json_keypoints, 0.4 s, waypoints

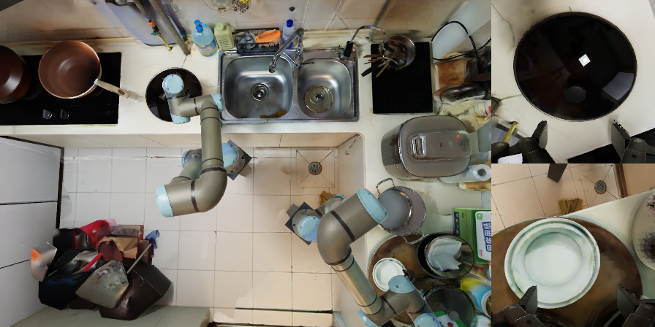R 83 -704 158, 24 1 -97, 90 38 23, 88. L 76 688 211, -3 48 -88, -100 -9 -1, 72. Camera 18 -5 1530, 1 12 -99, 65 -76 -9
{"right": {"points": [54.2, -705.7, 274.0, 35.2, -724.6, 145.3, 131.6, -683.8, 170.0]}, "left": {"points": [80.4, 630.9, 316.1, 30.2, 684.2, 210.4, 122.3, 692.3, 211.1]}}

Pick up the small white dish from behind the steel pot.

{"right": {"points": [-39.7, -712.5, 220.1, -59.3, -715.7, 90.1, 43.0, -698.3, 118.8]}, "left": {"points": [80.4, 630.9, 316.0, 30.3, 684.1, 210.3, 122.1, 692.2, 211.0]}}
